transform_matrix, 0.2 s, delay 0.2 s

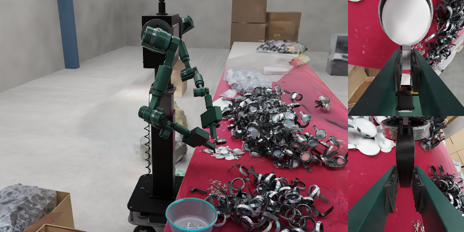R 305 -205 126, 81 24 -54, 57 -54 62, 18. L 310 -152 169, 19 -65 -74, 58 -53 61, 12. Base. Camera 318 -1899 928, -13 93 -34, 99 14 0
right matrix: 0.142 0.573 0.807 0.305 0.809 -0.537 0.239 -0.205 0.571 0.619 -0.540 0.126; gripper: 0.018
left matrix: 0.792 0.581 0.186 0.310 0.543 -0.533 -0.649 -0.152 -0.278 0.615 -0.738 0.169; gripper: 0.012
base: 0.000 0.000 0.000

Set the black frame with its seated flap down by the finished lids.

right matrix: 0.143 0.572 0.808 0.305 0.810 -0.536 0.236 -0.207 0.569 0.621 -0.540 0.126; gripper: 0.000
left matrix: 0.795 0.578 0.186 0.315 0.541 -0.536 -0.648 -0.152 -0.275 0.616 -0.738 0.164; gripper: 0.000
